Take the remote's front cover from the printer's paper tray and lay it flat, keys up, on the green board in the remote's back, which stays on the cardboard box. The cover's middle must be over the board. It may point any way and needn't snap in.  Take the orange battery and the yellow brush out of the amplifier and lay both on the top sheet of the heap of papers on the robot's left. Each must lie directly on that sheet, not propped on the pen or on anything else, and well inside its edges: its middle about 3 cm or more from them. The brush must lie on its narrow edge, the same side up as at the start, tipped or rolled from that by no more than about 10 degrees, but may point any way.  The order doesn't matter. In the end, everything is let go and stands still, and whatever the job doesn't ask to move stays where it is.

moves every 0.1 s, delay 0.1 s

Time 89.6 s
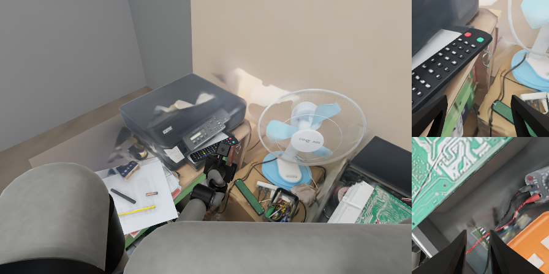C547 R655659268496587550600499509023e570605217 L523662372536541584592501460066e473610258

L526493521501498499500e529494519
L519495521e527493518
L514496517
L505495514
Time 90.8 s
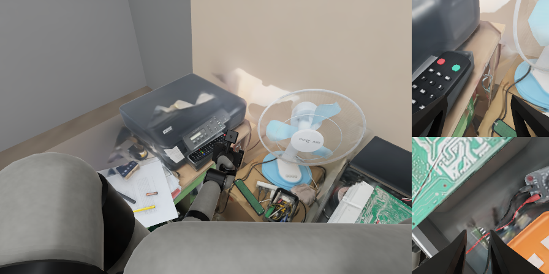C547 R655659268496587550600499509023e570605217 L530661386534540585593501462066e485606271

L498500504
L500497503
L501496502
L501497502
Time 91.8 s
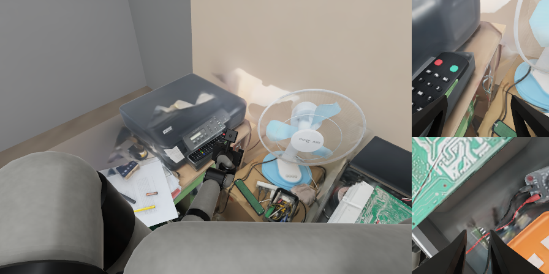C547 R655659268496587550600499509023e570605217 L529661386535540585592501462066e485606271

hold
L498500489
L497499479501501500500
L487501471500502500500
L479510465498503500500
L480510472498503501500
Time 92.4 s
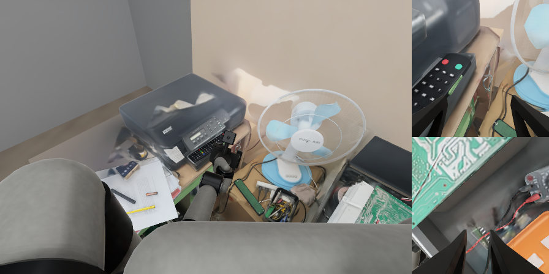C547 R655659268496587550600499509023e570605217 L526657381536537586592502461066e481609264

L480508473498503501500
L479503473498503499500
L479503475499503500500
L478509472498503500500
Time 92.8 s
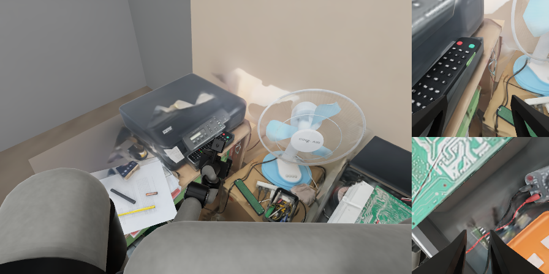C547 R655659268496587550600499509023e570605217 L517657372539537584590502457066e473611253

L474506471498503500500
L476504474498503500500
L476505478498503500500
L472505480498504500500
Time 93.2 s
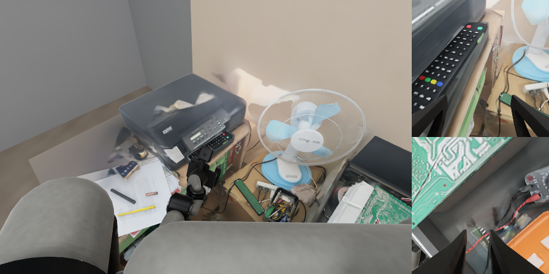C547 R655659268496587550600499509023e570605217 L507658363542538582589502454066e465611244

L477504486
L480503496
L481500504500503499500
L478500510
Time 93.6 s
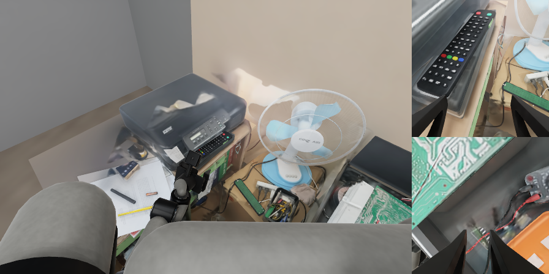C547 R655659268496587550600499509023e570605217 L498660360545540580587501451066e459610241

L478502513500502500500
L491501507
L499502507
L505504508
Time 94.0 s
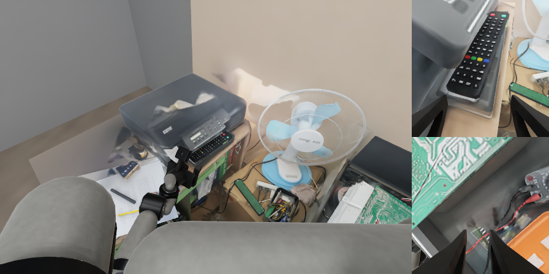C547 R655659268496587550600499509023e570605217 L491659364546539579586502449066e457610244

L508503507
L511499505
L512500500
L512501498
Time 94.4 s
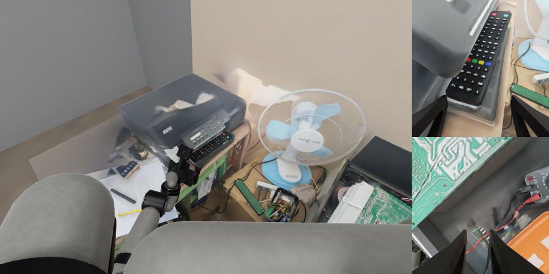C547 R655659268496587550600499509023e570605217 L492660367546539579586501449065e457610246

L510501497
L510502496
L507502496
L508502496
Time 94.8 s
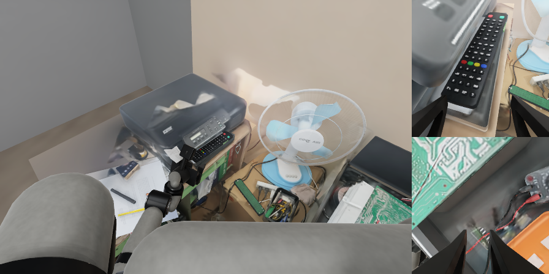C547 R655659268496587550600499509023e570605217 L495660367547539579586502449066e458610246

L509502496
L510502495
L509502495
L506502496
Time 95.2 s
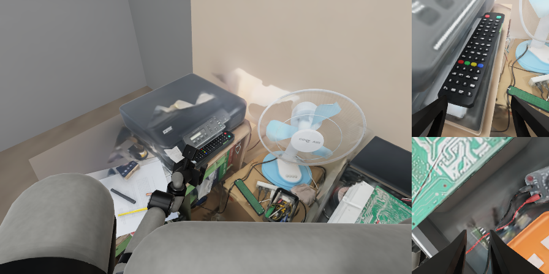C547 R655659268496587550600499509023e570605217 L497660366547539579586502449066e459610246

L503502497
L503502497
L503502497
L503502497
L503501498
L503501498
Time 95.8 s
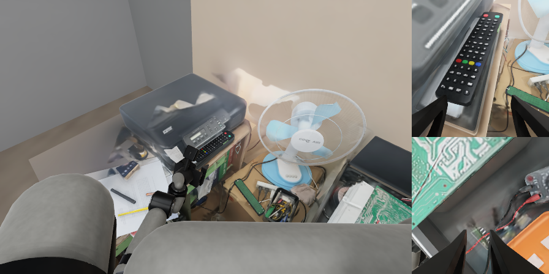C547 R655659268496587550600499509023e570605217 L498660366547539580586502449066e459610246

L502501498
L501502499
hold
hold
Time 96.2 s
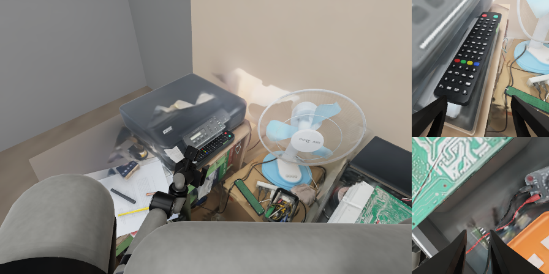C547 R655659268496587550600499509023e570605217 L498660366547539580586501449066e460611246

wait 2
L495500501500499500500
L491499503500497501500
L489499506499495501500
L486500508499493500500
L485499510500493500500
L485499511500493500500
L494499511500495500500
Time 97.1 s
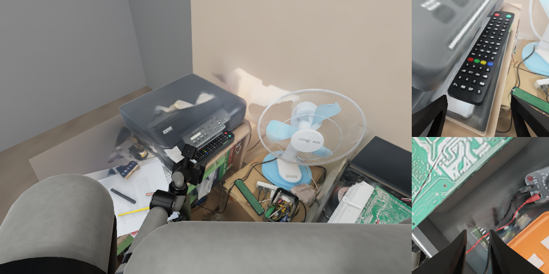C547 R655659268496587550600499509023e570605217 L495660368541540582589501455066e461611246

L496500511500497501500
L499500510
L502501509
L503501509
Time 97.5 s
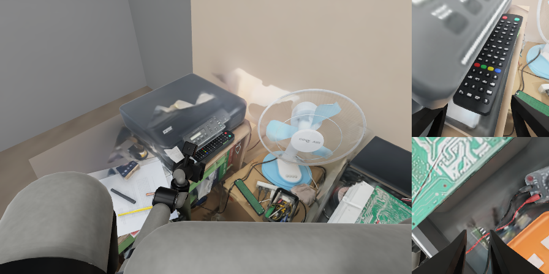C547 R655659268496587550600499509023e570605217 L495660371538540584591501458065e463611249

L504501509500501500500
L500500500500500500500
L500500500 B500500500
L497500497
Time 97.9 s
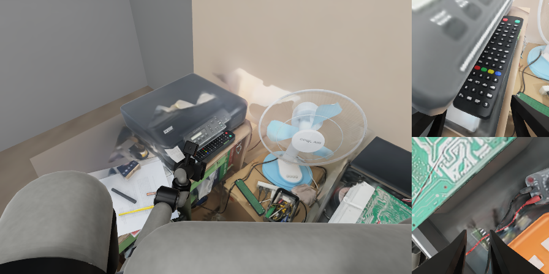C547 R655659268496587550600499509023e570605217 L495660371538539584591501458065e463611249

L496498497
L497498498e498500497
L497498500
L497498501
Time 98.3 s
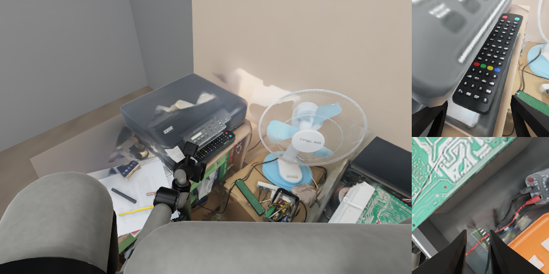C547 R655659268496587550600499509023e570605217 L495660370538540584591501458065e463611249

L497498501
L499498501
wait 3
L501499502501501500500
L504499504502501499500
L506499505
L506500506502501499500
L506499505502503499500
L507498503502506499500
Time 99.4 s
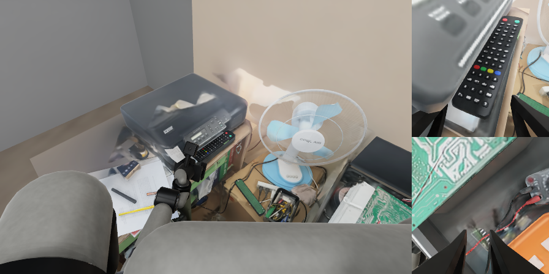C547 R655659268496587550600499509023e570605217 L496660371539538584591501458065e463611249

L506499499502510499500
L504499496502513500500
L503501494501514500500
L502501495501513500500
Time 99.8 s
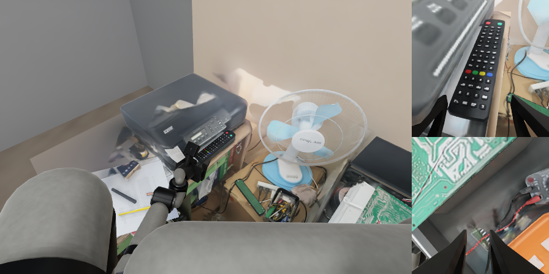C547 R655659268496587550600499509023e570605217 L499659370551535578584500445065e460610251

L499500498501508500500
L497500501
hold
hold
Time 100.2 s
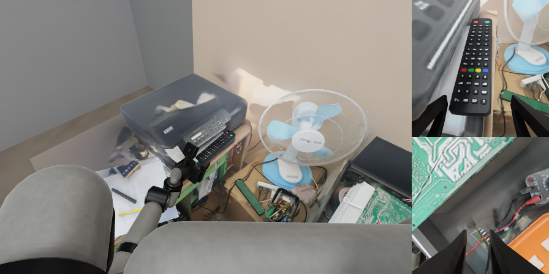C547 R655659268496587550600499509023e570605217 L500660369558535574578501438065e457609252

hold
hold
hold
hold
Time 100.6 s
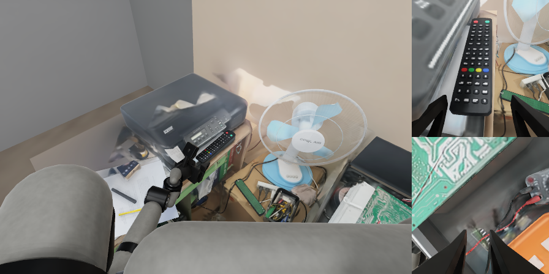C547 R655659268496587550600499509023e570605217 L499660369559534573578501437065e457609252

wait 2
L500500499500500500495
L499499498500500500495
L499499498500500500490
L500500499500500500490
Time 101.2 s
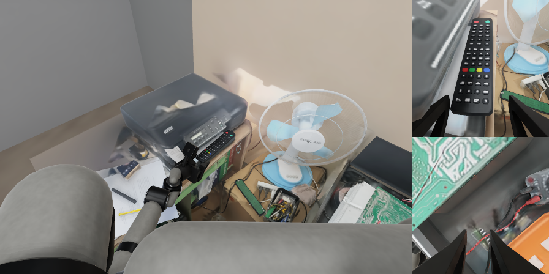C547 R655659268496587550600499509023e570605217 L499660369559534573578501437059e457609252

L500499499500500500490
L501499499500500500490
L501499499500500500490
L500501499500500500490
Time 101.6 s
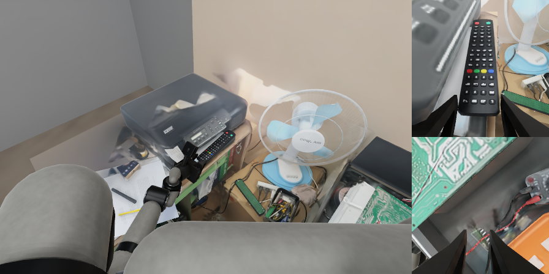C547 R655659268496587550600499509023e570605217 L499659369559534574578501437043e457609252

L500501499500500500490
L500502499499500500495
L500501499499500500495
L500501499500500500495
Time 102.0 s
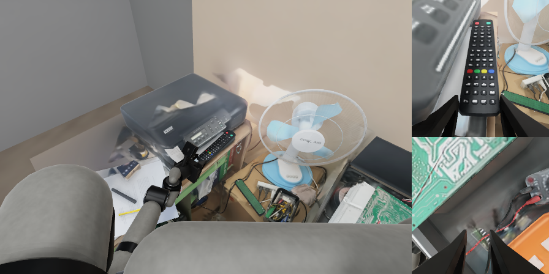C547 R655659268496587550600499509023e570605217 L499659369559534574578501437042e457609252

L498501496500500500505
L495501493
L495501494
L495501494
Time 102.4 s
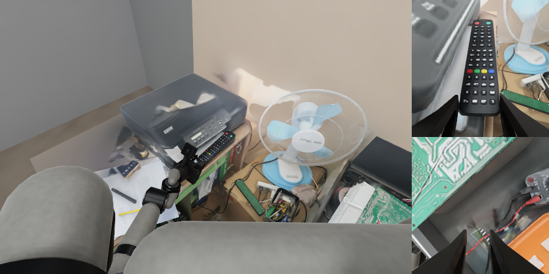C547 R655659268496587550600499509023e570605217 L498659368559534574578501437042e456609251

L495501494
L495501494
L495501494
L494501494
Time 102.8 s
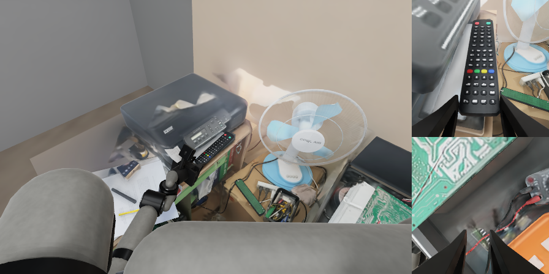C547 R655659268496587550600499509023e570605217 L497659366559534574578501437042e455609249

L494501494
L496501496
L498501498
hold
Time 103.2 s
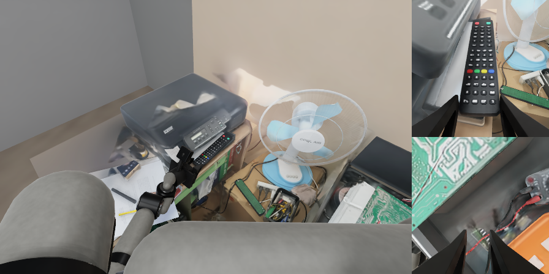C547 R655659268496587550600499509023e570605217 L495659364559534574578501437042e454609247

hold
L499501499500500500514
L499501499500500500512
L500501499500500500508
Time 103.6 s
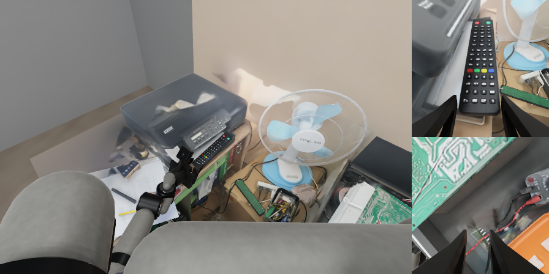C547 R655659268496587550600499509023e570605217 L495660364559534573578501437050e454609247

hold
L500498501
L500498501
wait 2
L503500504499500501500
L504500506
L505500507498501501500
L507501507
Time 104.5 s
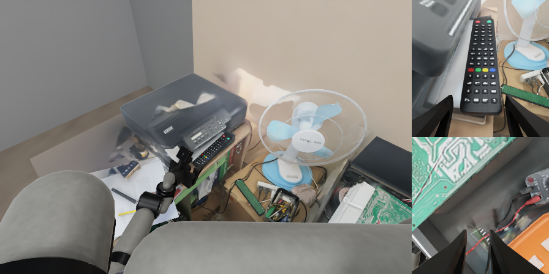C547 R655659268496587550600499509023e570605217 L495659365558535573578501438054e454609248

L508502506498501501500
L509503505498501502500
L506502504
L504501502
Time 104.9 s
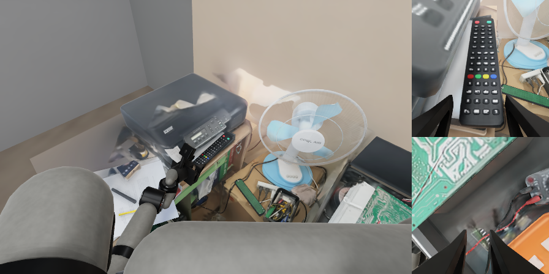C547 R655659268496587550600499509023e570605217 L497660367559537572577501437054e455609250

L502502501
L502502500
L502502500
L502501500
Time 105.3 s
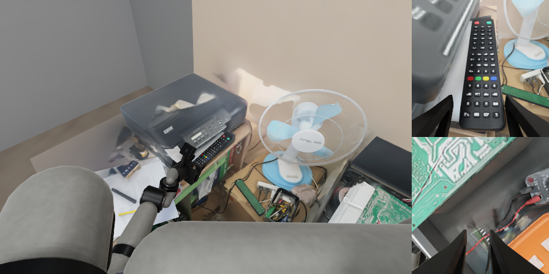C547 R655659268496587550600499509023e570605217 L497660367559538572577501436054e455609251

L502501501
hold
hold
hold
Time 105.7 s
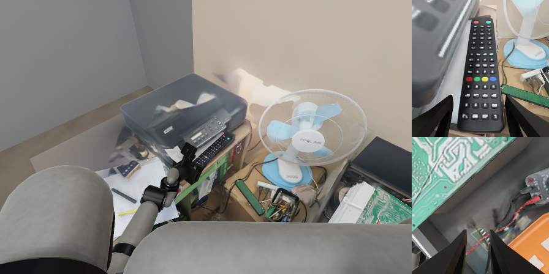C547 R655659268496587550600499509023e570605217 L497660368558538572577501436054e455609251

L500500499499500500495
L500500499499500500495
L501501499500500500490
L501499499500501499490
L501499499500501499490
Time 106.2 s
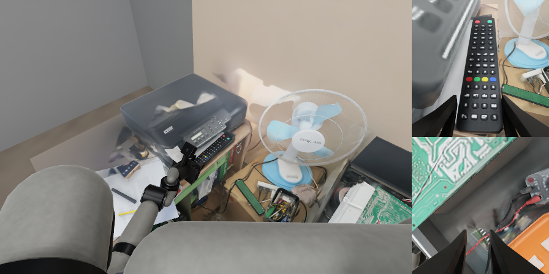C547 R655659268496587550600499509023e570605217 L497660368558538572577501437044e455609251

L500500499500500500490
L500500500500500500495
L500500500500500500495
L500500500500500500495
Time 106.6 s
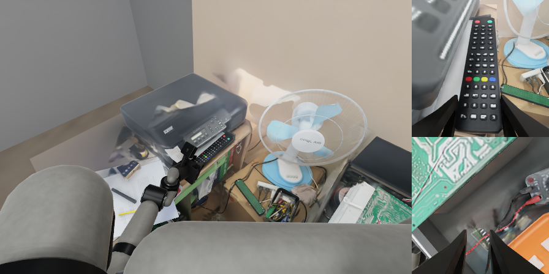C547 R655659268496587550600499509023e570605217 L497660368558538572577501436043e455609251

L500500500500500500505
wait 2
L509497493
L518494487
L528494480500499500500
L528497479
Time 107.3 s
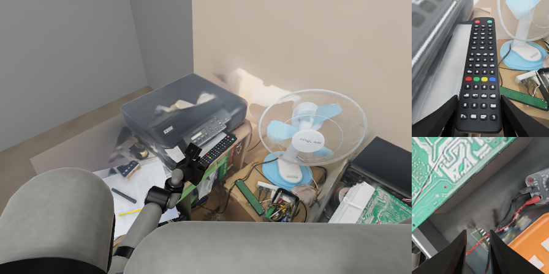C547 R655659268496587550600499509023e570605217 L503658365559538572577501436043e456609248

L523499483
L523500484500498500500
L525499484
L526498485
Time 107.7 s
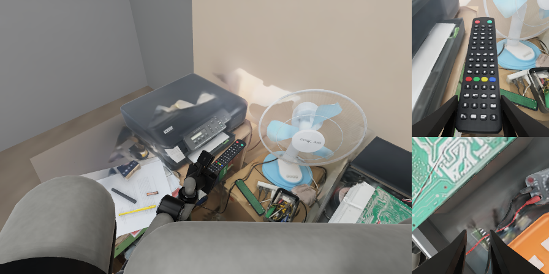C547 R655659268496587550600499509023e570605217 L513658357557539572578502438043e458610243

L523507488500498499500
L521515491
L519514492
L517520493
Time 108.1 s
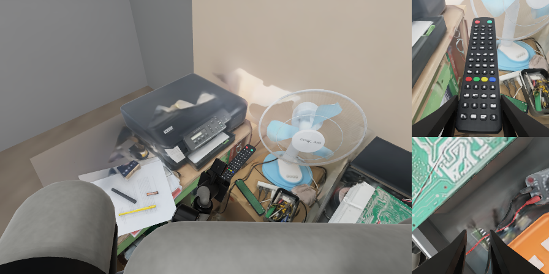C547 R655659268496587550600499509023e570605217 L523662352556538573579501439043e463611241

L512526499
L509520501
L509517505501498500500
L511521507502497500500
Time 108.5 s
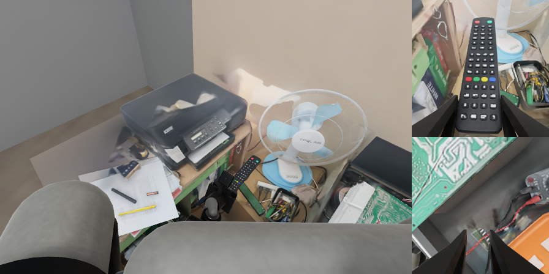C547 R655659268496587550600499509023e570605217 L528672348557539572579500438043e469612243

L508518504
L505518507
L506522511
L507529512
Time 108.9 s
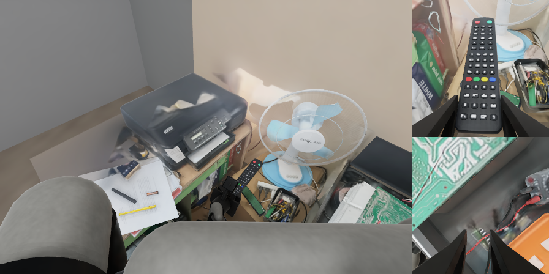C547 R655659268496587550600499509023e570605217 L532682348556539573580500440043e475612250

L508526515
L507521520
L510516523
R501502501 L511520522503500499500
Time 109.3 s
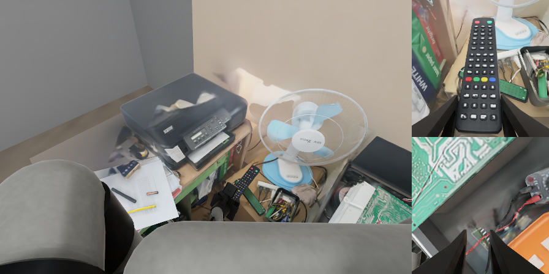C547 R656657268496587550600499509023e570606216 L534694351555540574580500440043e484609266

R499506499 L509526515499500500500
R499503499 L511518508501500498500
R500498500 L511520507500500498500e515521505
R500497502 L504518505501500499500e512517505
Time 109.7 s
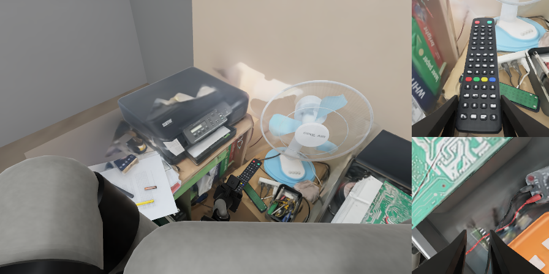C547 R656650272496586550600500509023e571606219 L537693361555539574580501440043e491606277

R500497500 L503520508500500500500e512518506
R499496500 L506513507501500498500
R500496500 L509516510500500499500
R499497500 L503514509501500500500
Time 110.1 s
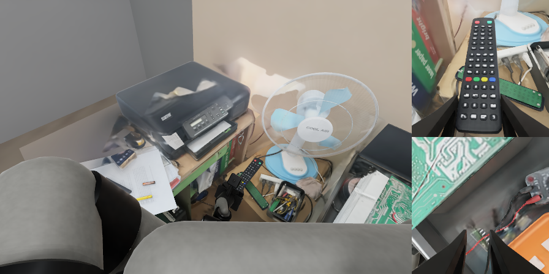C547 R661644271496587550600499508023e575605217 L543692361555539574580500440043e498605277

R500497500 L502518510500500500500
R499498500 L502513510502500500500
R500497500 L503516512
R499498501 L503518512
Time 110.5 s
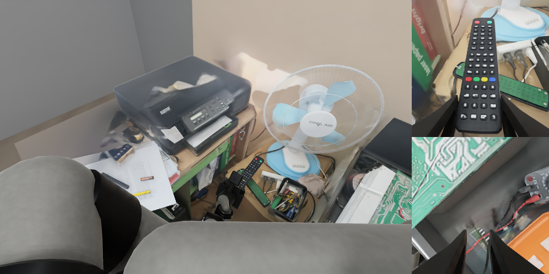C548 R661637268496587550600500508023e577606215 L545692361556539573580500440043e500606276

R500497500 L503518512
R499498501 L502513509
R499497500 L502511507
R500495500 L502509508
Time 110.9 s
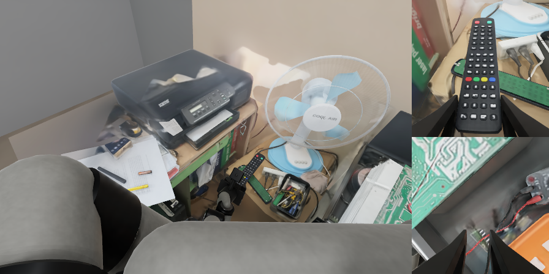C547 R658626271496586550600499509023e577600215 L542686364555539574581500441043e497601278

R500494500 L502508508
R499497501 L501508507
R499498499 L501507507
L502506507
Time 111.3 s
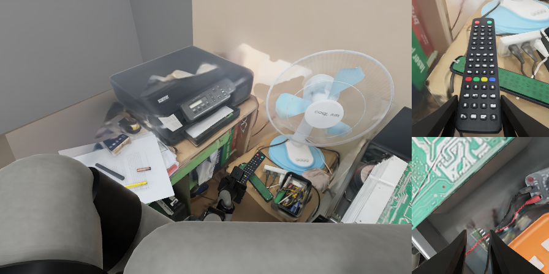C547 R652627269497587550600499508023e571604212 L537691365556539574580500440043e490606279

R499498501 L502505508
R500498501 L501504507
L501502505
L500499504
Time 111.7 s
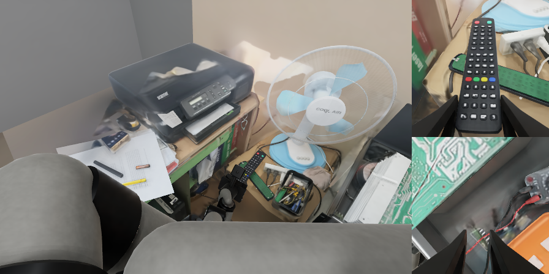C547 R654621270496587550600499509023e575599211 L539687366555539574580500440043e493603279

R500498500 L500498504
R500498500 L500498504
L501497504
L500498504
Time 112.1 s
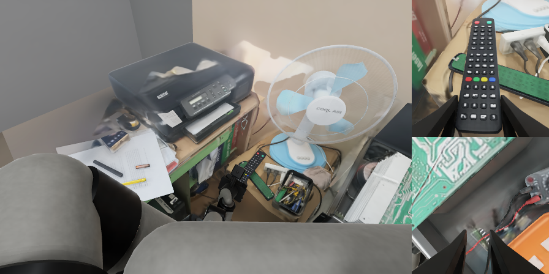C547 R654620270496587550600499509023e575599210 L539687366555539574580500440043e493603279

L500499503
hold
hold
hold
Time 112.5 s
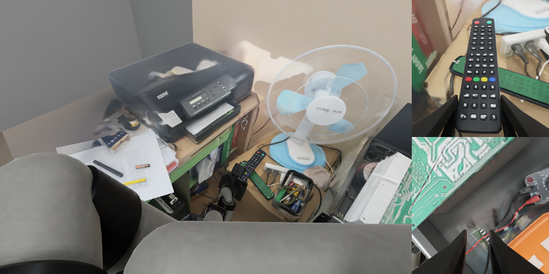C547 R654620270496587550600499509023e576599210 L539686367555538574580500440043e493603279

L499509502
L499515503
R501503500 L499515502
R500505500 L499515501
L500513501
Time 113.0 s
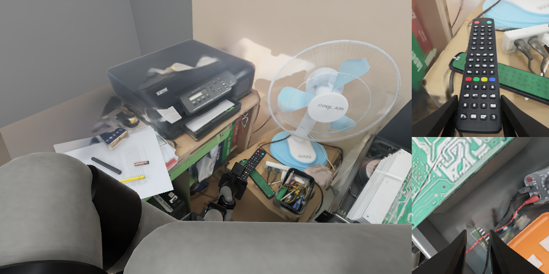C547 R656614270495587550599499511023e581595207 L539684365554538575581501442043e495601276

L500512502
L500509501
L499508501
R500497500 L500508501
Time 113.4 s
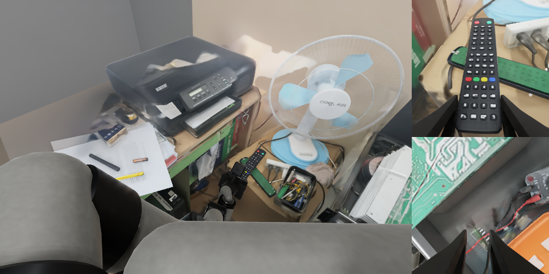C547 R656611267496587550600499508023e581592204 L542684366555538574580501440043e495600278

L500507500
L500508500
L500508499
L500506500
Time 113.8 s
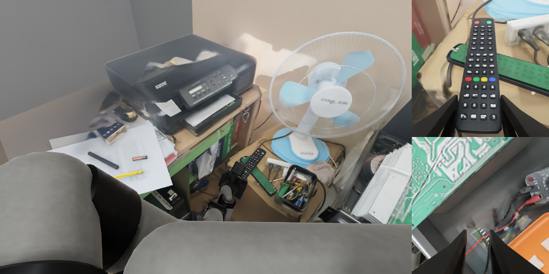C547 R657607268496587550600499509023e583590204 L542682367555538574580501440043e496599278

L500504499
L500502500
hold
hold
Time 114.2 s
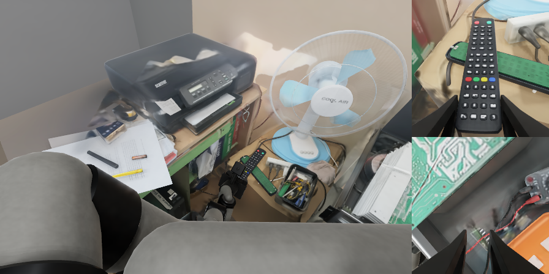C547 R658604269496587550600499509023e585587204 L542680367555538575581501441043e497597278

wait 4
L500502499
hold
hold
L500501500500500499527
L500501500500500499527
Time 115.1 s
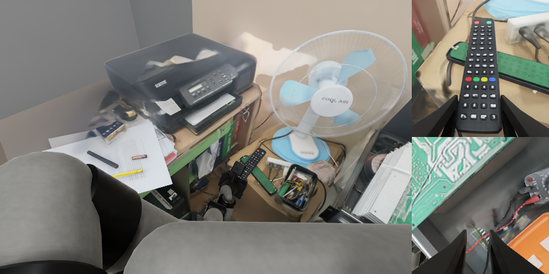C547 R658603269496587550600499509023e585586204 L542680367555538575580501441047e497597278

L500501500500499500519
hold
hold
hold
